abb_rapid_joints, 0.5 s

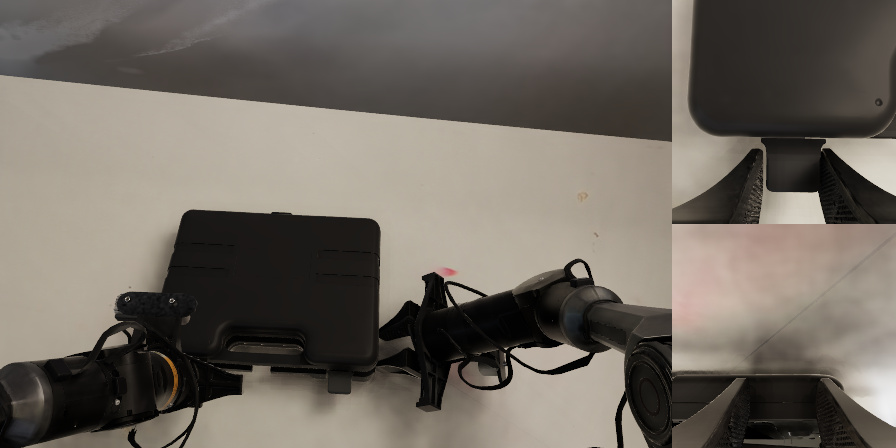R joints 13 121 -57 70 47 45, 317 -70 24, 0 70 -71, -100 0 0, 34. L joints -41 93 -35 36 27 -76, 249 166 43, 39 5 -92, 6 -100 -3, 26. Camera 13 -43 736, 56 7 -82, 12 -99 0
T_ROB_R: MoveAbsJ [12.9,121.0,-56.8,70.5,47.0,45.4], vmax, fine, tool0;
T_ROB_R: g_MoveTo 34.2;
T_ROB_L: MoveAbsJ [-40.5,92.6,-34.9,35.7,26.9,-76.2], vmax, fine, tool0;
T_ROB_L: g_MoveTo 26.4;

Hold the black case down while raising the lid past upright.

T_ROB_R: MoveAbsJ [14.0,121.8,-57.0,71.9,47.6,45.3], vmax, fine, tool0;
T_ROB_R: g_MoveTo 33.9;
T_ROB_L: MoveAbsJ [-31.5,90.7,-52.5,4.2,48.4,-38.7], vmax, fine, tool0;
T_ROB_L: g_MoveTo 14.5;
